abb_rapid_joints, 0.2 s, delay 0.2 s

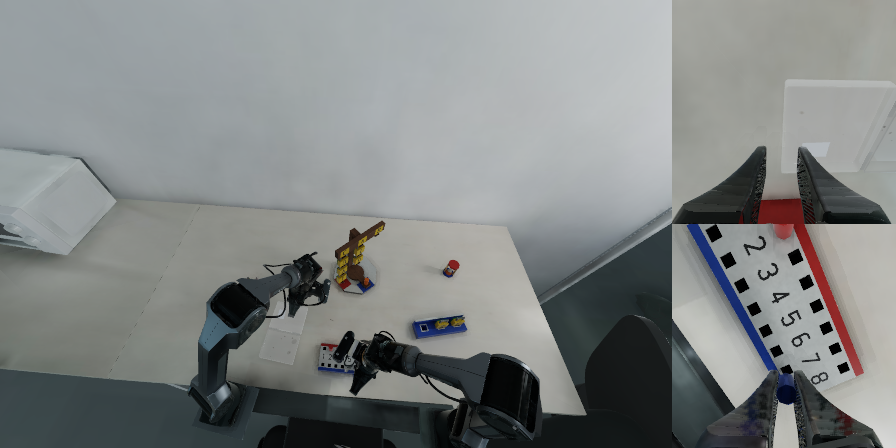R joints 64 95 -41 -1 37 1, 121 -64 48, 5 9 -100, 90 -44 0, 13. L joints -25 116 -69 12 59 57, 301 171 54, -2 26 -96, -100 9 4, 26. Camera -56 18 917, 63 4 -78, 10 -100 2
T_ROB_R: MoveAbsJ [63.8,95.4,-40.6,-0.7,36.6,1.4], vmax, fine, tool0;
T_ROB_R: g_MoveTo 12.8;
T_ROB_L: MoveAbsJ [-25.2,116.3,-69.2,11.8,59.0,57.2], vmax, fine, tool0;
T_ROB_L: g_MoveTo 26.3;

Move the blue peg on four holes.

T_ROB_R: MoveAbsJ [63.5,95.8,-39.8,-0.7,34.9,0.9], vmax, fine, tool0;
T_ROB_R: g_MoveTo 0.0;
T_ROB_L: g_MoveTo 26.4;
